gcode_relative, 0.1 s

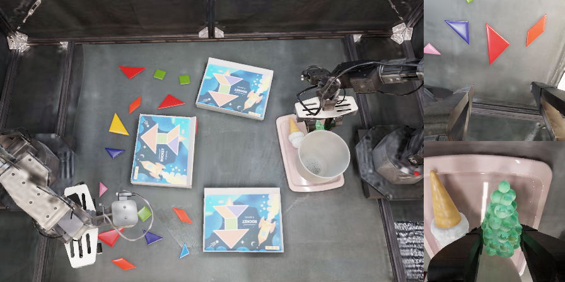R 92 -276 33, -17 -2 -98, 9 -100 0, 30. L -171 276 134, 1 2 -100, -98 -21 -1, 62. Camera -279 25 918, 37 -1 -93, -3 -100 0

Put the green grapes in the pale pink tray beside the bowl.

T1 G91 G1 X-0.5 Y-0.3 Z-1.7 A0.0 B0.0 C0.0 S18.7
